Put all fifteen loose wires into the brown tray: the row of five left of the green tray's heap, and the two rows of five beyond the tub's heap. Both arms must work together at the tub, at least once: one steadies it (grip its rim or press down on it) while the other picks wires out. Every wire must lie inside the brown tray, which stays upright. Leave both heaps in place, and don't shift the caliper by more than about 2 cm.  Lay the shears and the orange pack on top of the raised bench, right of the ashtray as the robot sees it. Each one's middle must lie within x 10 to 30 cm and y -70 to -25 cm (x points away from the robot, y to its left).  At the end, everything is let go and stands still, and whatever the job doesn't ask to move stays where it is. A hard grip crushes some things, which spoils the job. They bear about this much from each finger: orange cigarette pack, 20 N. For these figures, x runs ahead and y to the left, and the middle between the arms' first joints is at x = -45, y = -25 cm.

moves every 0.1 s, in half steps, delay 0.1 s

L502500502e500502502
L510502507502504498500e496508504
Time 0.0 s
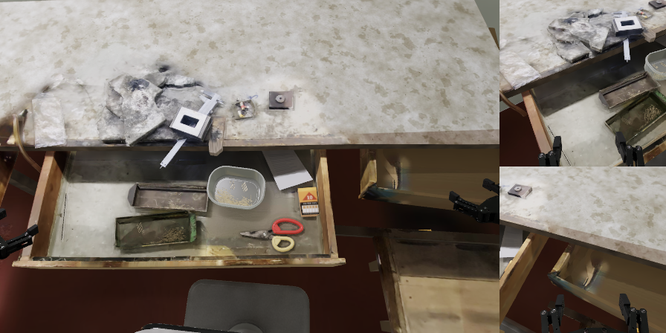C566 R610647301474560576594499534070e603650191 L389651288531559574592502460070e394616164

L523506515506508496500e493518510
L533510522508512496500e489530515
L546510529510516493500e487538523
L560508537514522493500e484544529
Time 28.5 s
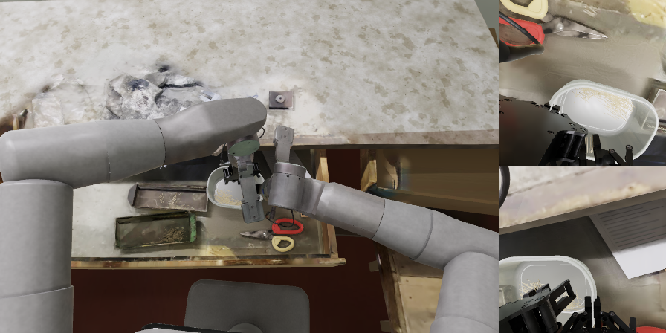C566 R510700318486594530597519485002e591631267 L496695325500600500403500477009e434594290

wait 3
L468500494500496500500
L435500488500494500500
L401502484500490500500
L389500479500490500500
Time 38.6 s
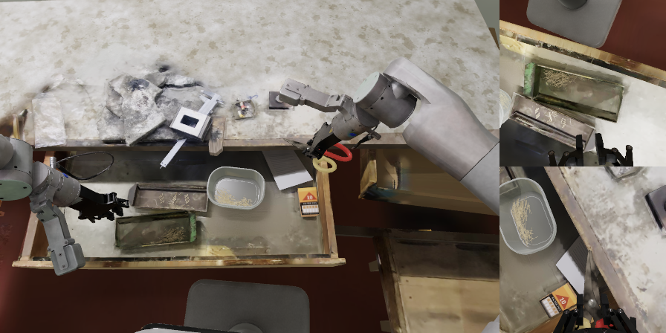C566 R539671339469594516547501588022e603596265 L425677297526597498409524467016e369603232

R584510601500520498490
R588512601500518498490
R588516593500516498490
R583520585500514498490e436534544
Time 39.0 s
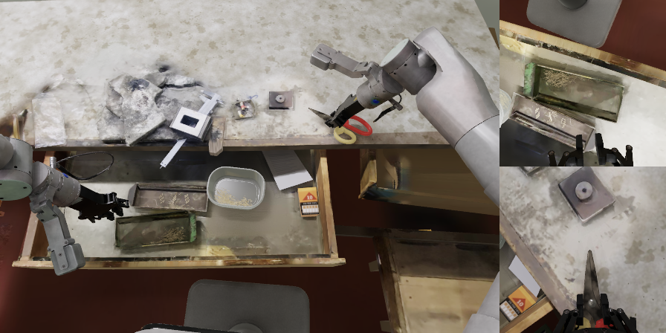C566 R555672359471594520558501582022e596597271 L425677297526597498409524467016e369603232

R560528561500508498490e442538535
R532536538
R513532515
R506524504
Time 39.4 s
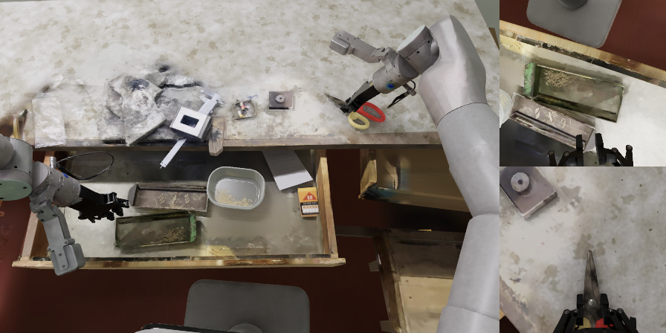C566 R566676370473594521561500579022e585602278 L425677297526597498409524467016e369603232

R502514498498502500519
R504508500500502500519
R504504500500500500515
R504506498
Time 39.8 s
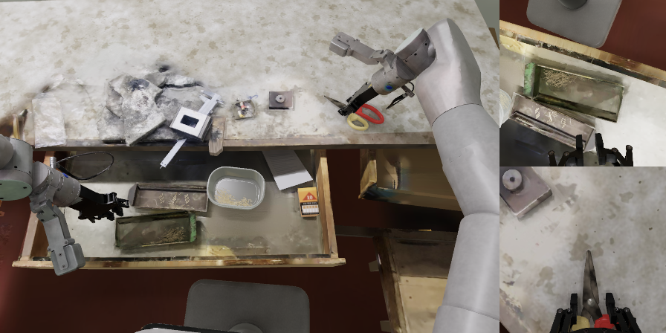C566 R566677371473594521562500579037e584603278 L425677297526597498409524467016e369603232

R504506498
R502506496
R502504498
R504502500
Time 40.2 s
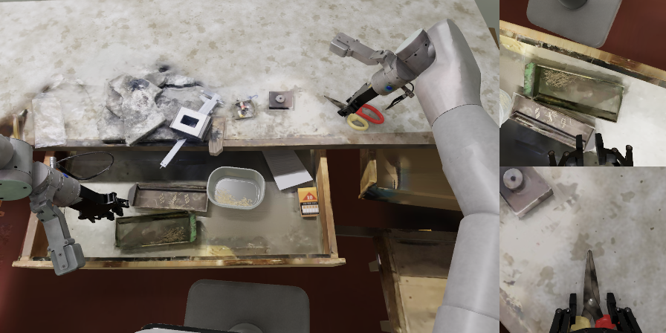C566 R566678370472594521562500579039e584603278 L425677297526597498409524467016e369603232

R504502500
hold
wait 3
R498480492
R495460484500498498500
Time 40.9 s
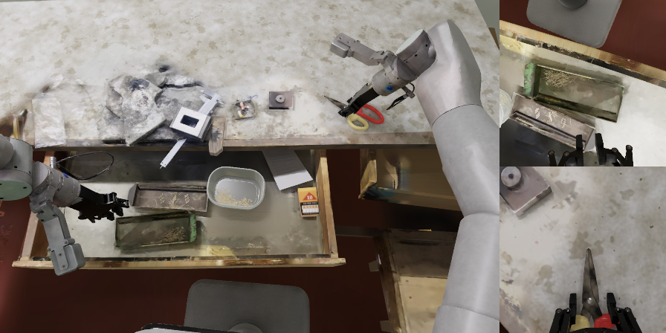C566 R566678370473594521562500579039e585603278 L425677297526597498409524467016e369603232

R486456459500488492489
R472466432497478488489
R458484404495468484492
R456492396495466482500
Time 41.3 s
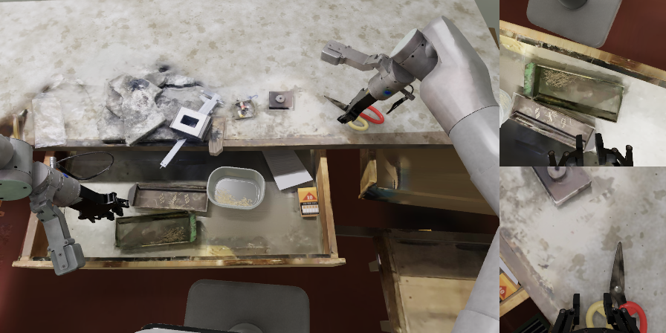C566 R561673359477596515553499585029e593596273 L425677297526597498409524467016e369603232

R451496391493464482500
R454494393495464482500
R452504401495468482500
R452514407495470484500
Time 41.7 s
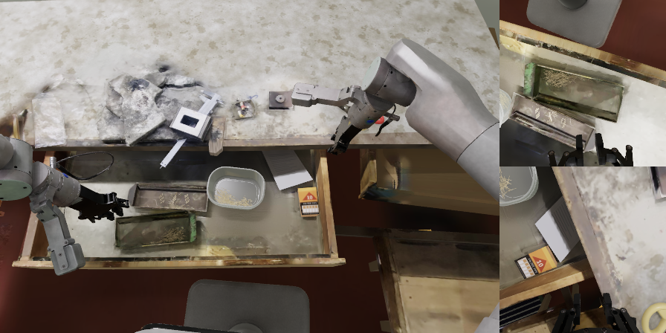C566 R552673337487599506530498595029e600591268 L425677297526597498409524467016e369603232

R453532415495474486500
R455542422495476488500
R458552430495480488500
R462558436495482490500
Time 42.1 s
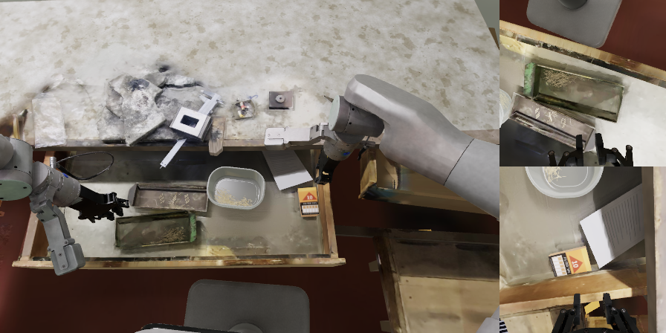C566 R543680321496600502513499599029e599590268 L425677297526597498409524467016e369603232

R478570459498488494500
R493578478498494498500
R503570488
R506556494
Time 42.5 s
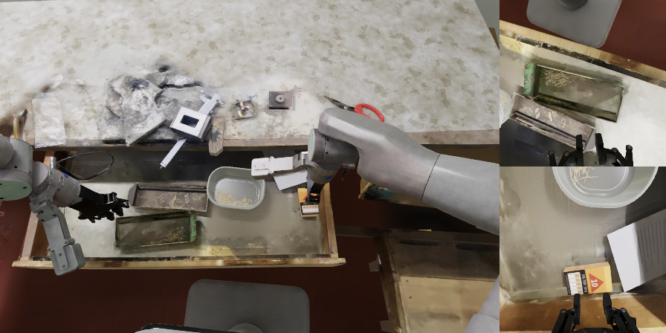C566 R539693314500600500505500600029e597596270 L425677297526597498409524467016e369603232

R502530500
R500512500
hold
hold
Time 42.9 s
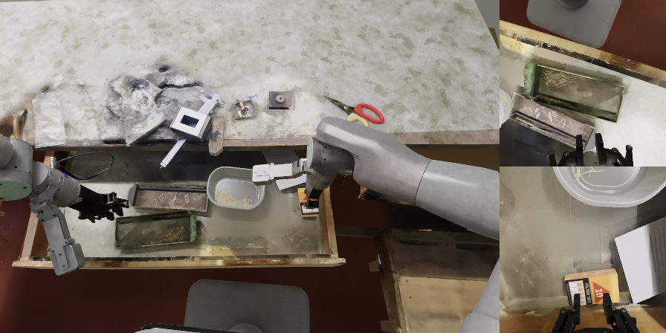C566 R540699314500600500506500600029e597600271 L425677297526597498409524467016e369603232

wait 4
R502510502
R506522502
R508530500
R508532498
R506524498
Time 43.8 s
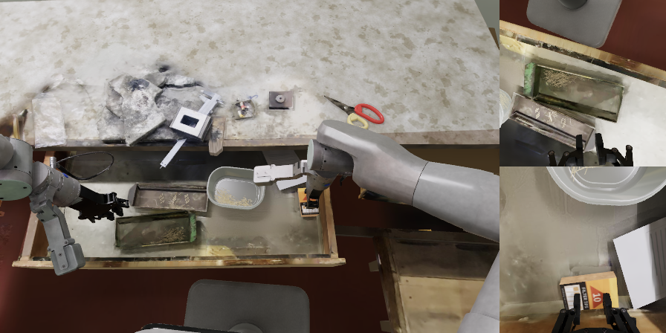C566 R541702314499600500505500600029e597602271 L425677297526597498409524467016e369603232

R502518496
R500512498
R500510498
R502506498
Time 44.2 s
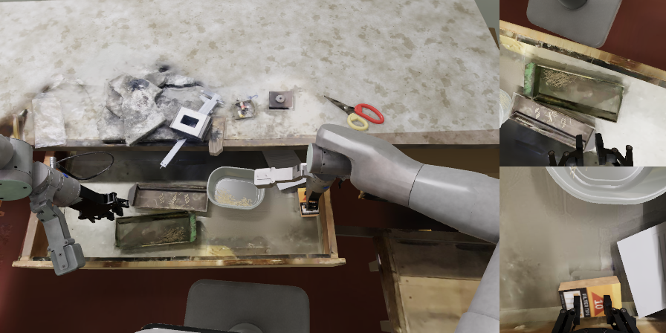C566 R541706314499600500506500600029e596603271 L425677297526597498409524467016e369603232

hold
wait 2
R492500496
R482500495
R467500492
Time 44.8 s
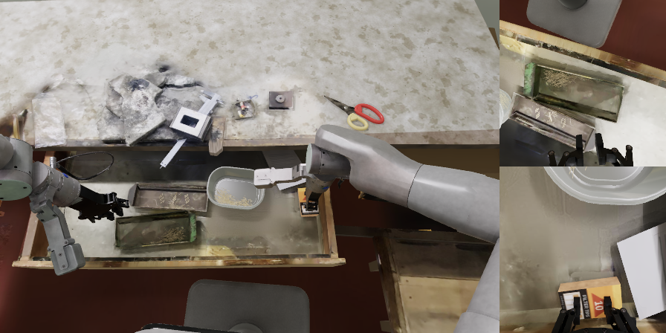C566 R540706314500600500506500600029e596604272 L425677297526597498409524467016e369603232

R459502490
R457502490
R459502490
R465502492
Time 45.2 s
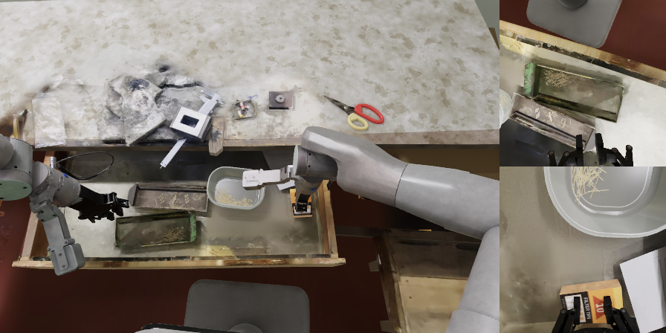C566 R533706313500600500506500600029e592605274 L425677297526597498409524467016e369603232

R471502492
R486490495500502500500
R494480496500506502500
R498478498508528508531
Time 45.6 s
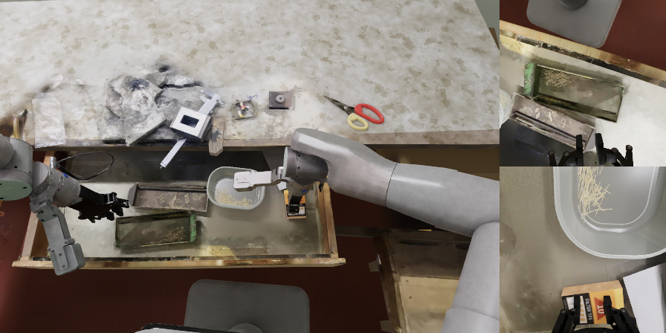C566 R529705312500600500507500600029e591607274 L425677297526597498409524467016e369603232

R500478504515550513531e550548461
R501492490513562519522e552542457
R505498490515568519505
R508496494519578519500
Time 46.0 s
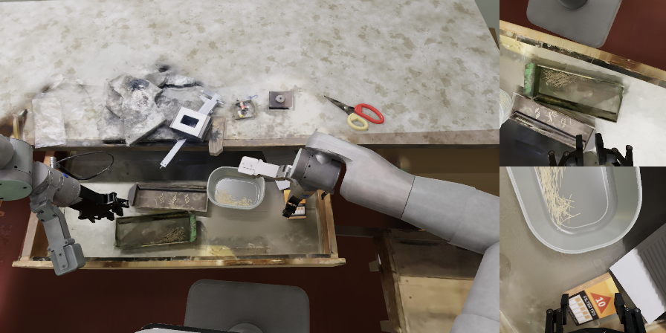C566 R528702313492599511538493592059e598613269 L425677297526597498409524467016e369603232

R512494491521590521500e547556439
R517496487521602525500e545546439
R527494484521610523500e539542442
R535496478517614523500e529544448
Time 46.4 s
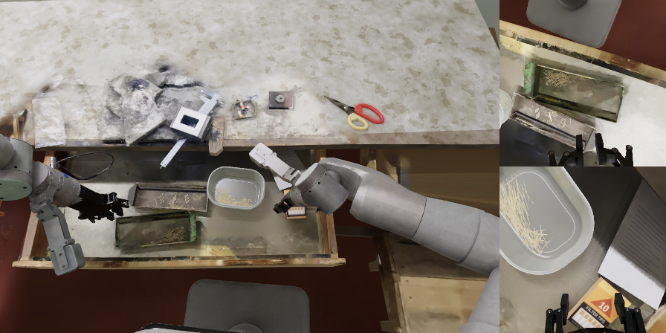C566 R526700315486595529573490567059e603620262 L425677297526597498409524467016e369603232

R532500472515606523500e516546459
R516504473511574517500
R499502482507544514500
R494500492504520508500
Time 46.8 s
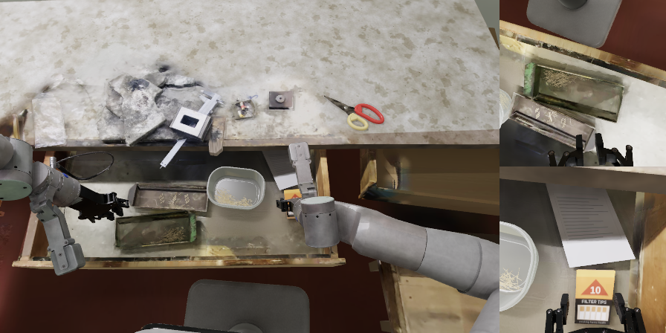C566 R531699313497589546600498510059e606627255 L425677297526597498409524467016e369603232

R496500496
hold
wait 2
R504512506
R511524511
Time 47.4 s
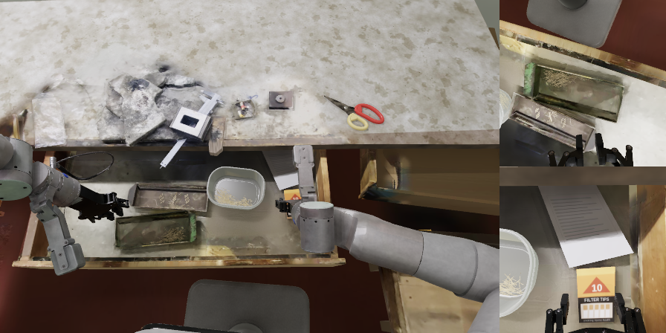C566 R530699312497588547600500504059e606629255 L425677297526597498409524467016e369603232

R513536509
R508540504
R502536498e494498508
R500530496e495494510
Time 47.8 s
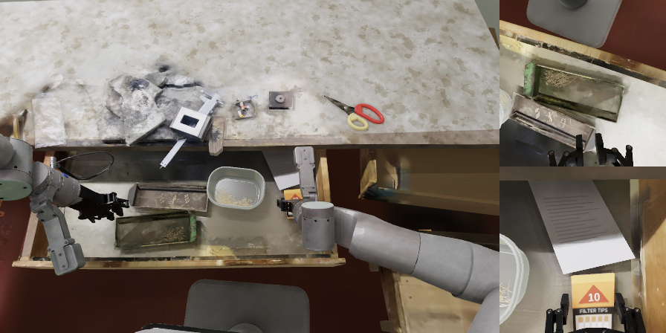C566 R532706314498588547600501504059e606630254 L425677297526597498409524467016e369603232

R500510504500498498495
R500500506500498498495
R500498504500500500491
R500500502500500500491
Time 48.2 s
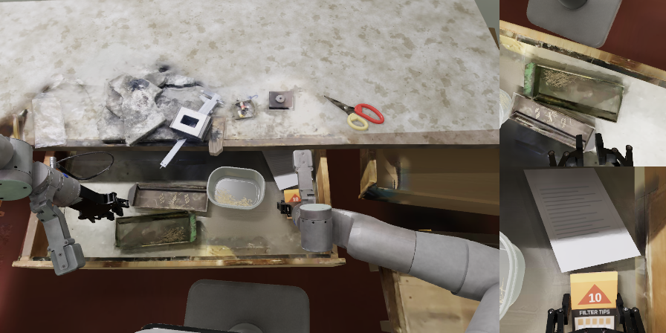C566 R532708313498588547600500505054e605630255 L425677297526597498409524467016e369603232

R500500502500500500491
R500500502500500500491
R500500502500500500491
R500500500500500500491
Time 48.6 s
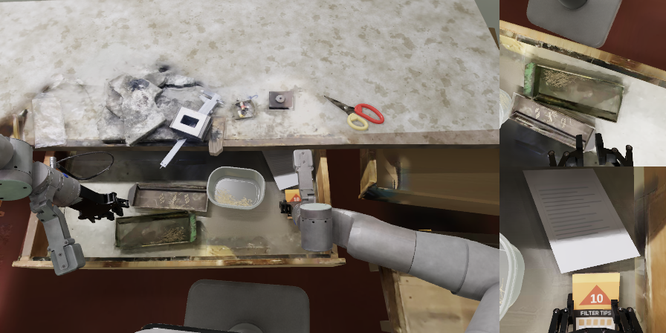C566 R532708314498588547600500505043e605630255 L425677297526597498409524467016e369603232

R500500500500500500491
R500500500500500500495
R500500500500500500495
R498488500500500500495
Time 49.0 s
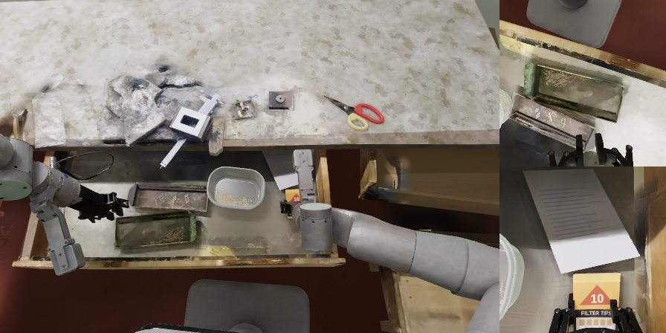C566 R532708314498588547600500505041e605629255 L425677297526597498409524467016e369603232

R498474500500500500506
R498448502
R498430504
R496432506
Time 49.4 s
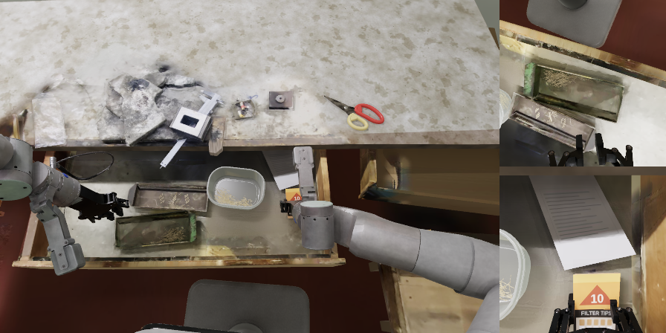C566 R532702313498589546600500505041e606627256 L425677297526597498409524467016e369603232

R498444508
R500468504e506474508
R502486504e504480506
R502496504
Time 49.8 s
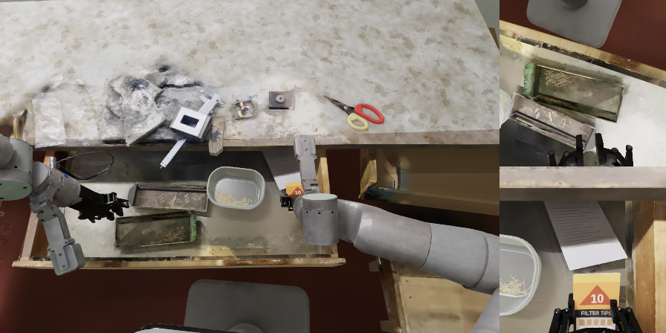C566 R531694313498589546600500505042e607624257 L425677297526597498409524467016e369603232

hold
hold
hold
R505468516500498500500
R508436532
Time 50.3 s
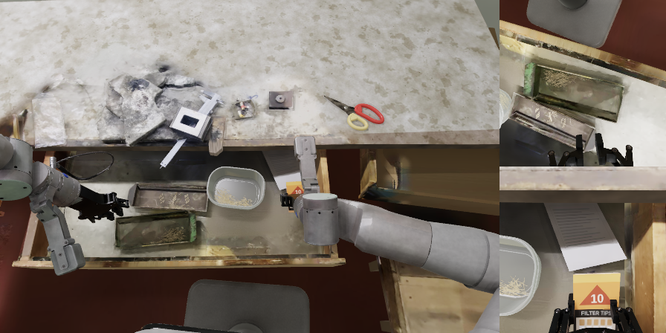C566 R531693314498589546600500506042e607622258 L425677297526597498409524467016e369603232

R513402557
R514390565504498500500
R519412589
R522440607e487456525
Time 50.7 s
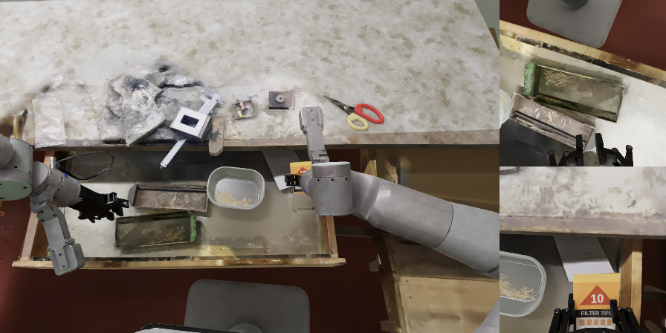C566 R533676323496589545600500508042e607615260 L425677297526597498409524467016e369603232

R525474617e476470531
R528488629504498500500
R527508623
R525518613
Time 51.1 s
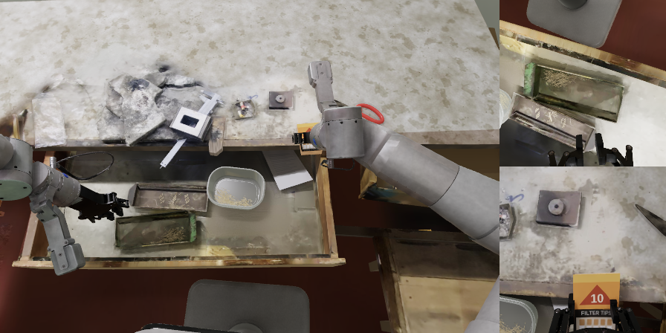C566 R538671347495588547600500509042e602610266 L425677297526597498409524467016e369603232

R515522581
R509524552
R501522522e483522509
R500520504e490524503
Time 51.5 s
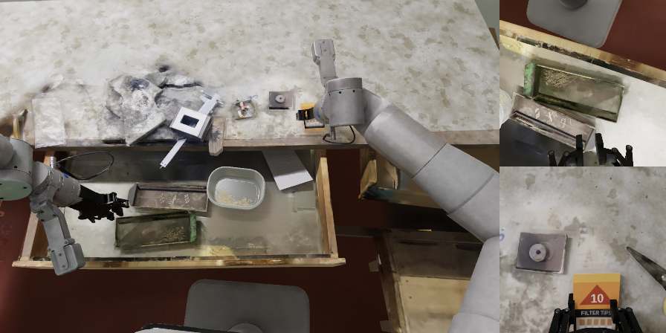C566 R541675362496588548600500509042e596611271 L425677297526597498409524467016e369603232

R496514496498500500524
R500508498498500500524
R500504500498500500518
hold
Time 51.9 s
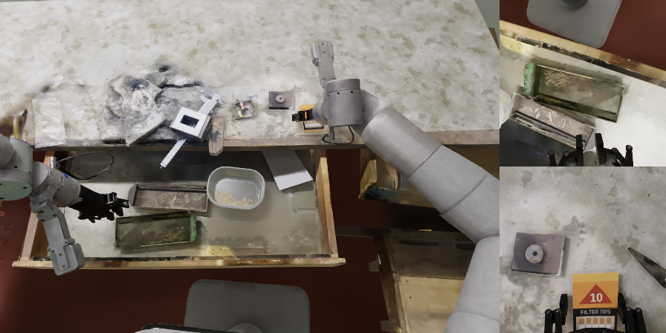C566 R541677362496588547600500508063e595614271 L425677297526597498409524467016e369603232

hold
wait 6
R500478494
R499458488
R503436478506496500500
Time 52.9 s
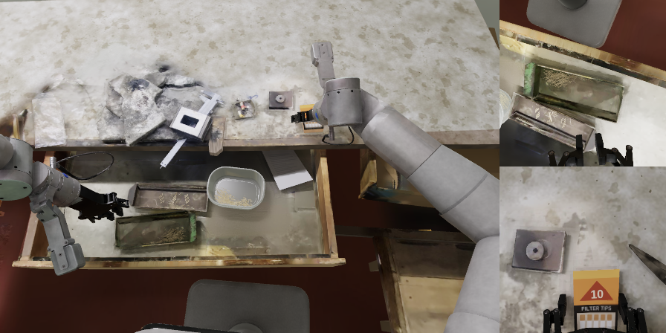C566 R541675361496589546600500508065e596613271 L425677297526597498409524467016e369603232

R506430466508494502500
R513440443512488503500
R518450429516482503500
R523460418516480503500
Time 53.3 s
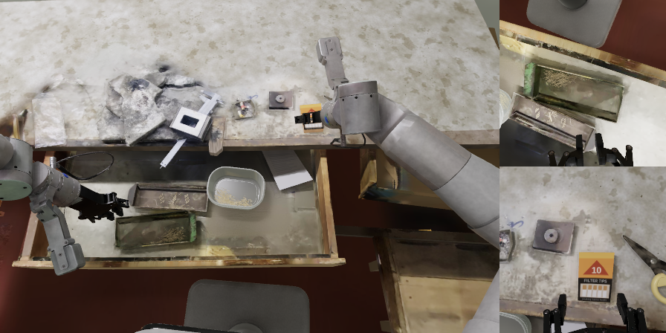C566 R541664352491586551599501516065e604610264 L425677297526597498409524467016e369603232

R523464414516482503500
R522470429514486501500e553506421
R517478443510488501500e540506434
R508492467504494502500
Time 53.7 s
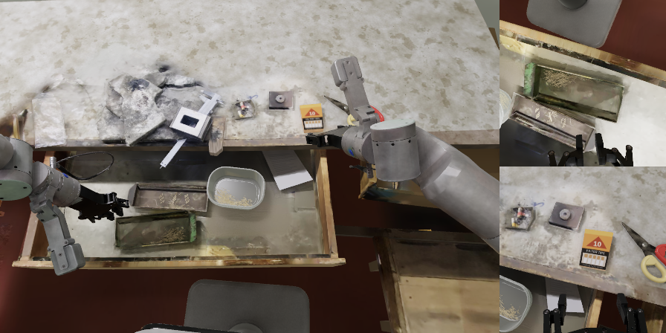C566 R545656337483579558596500528065e616609250 L425677297526597498409524467016e369603232

R507500488
hold
hold
hold
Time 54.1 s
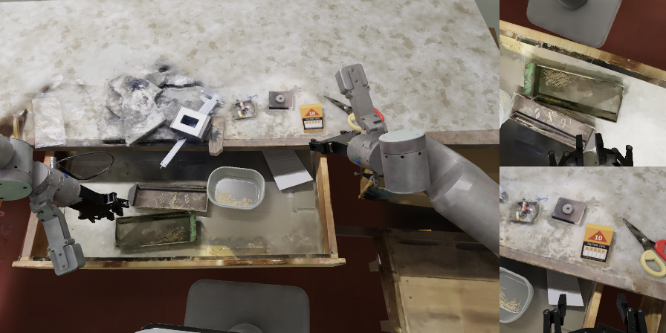C566 R546656335482579559596500529065e618609246 L425677297526597498409524467016e369603232

hold
hold
hold
hold
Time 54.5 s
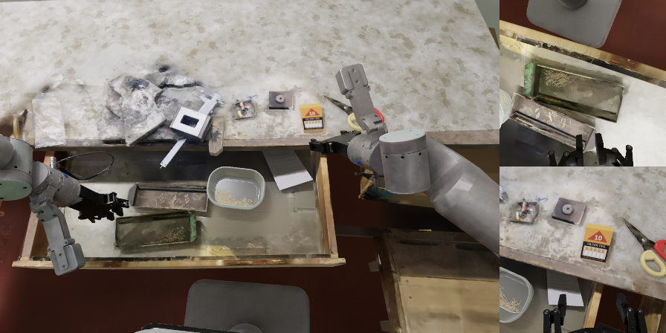C566 R546656335482579559596500529065e618609246 L425677297526597498409524467016e369603232

hold
hold
hold
hold
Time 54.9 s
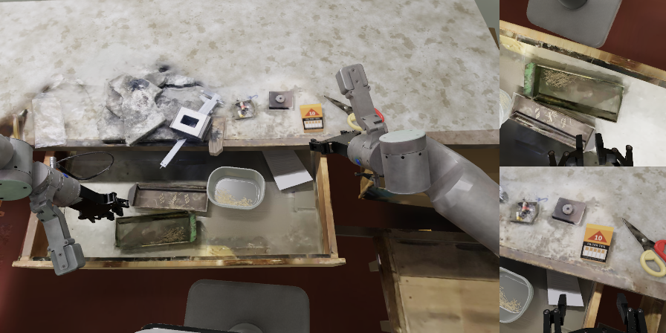C566 R546656335482579559596500529065e618609245 L425677297526597498409524467016e369603232

hold
hold
hold
hold
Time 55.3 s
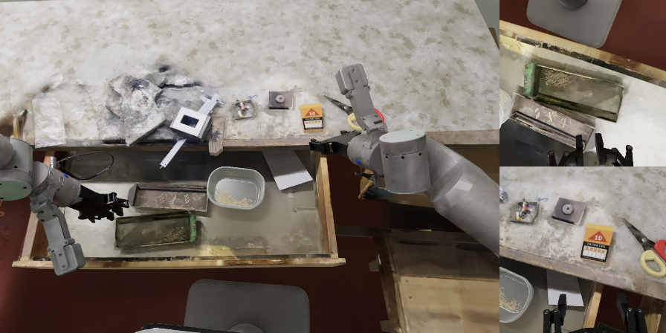C566 R546656335482579559596500529065e618609245 L425677297526597498409524467016e369603232

done
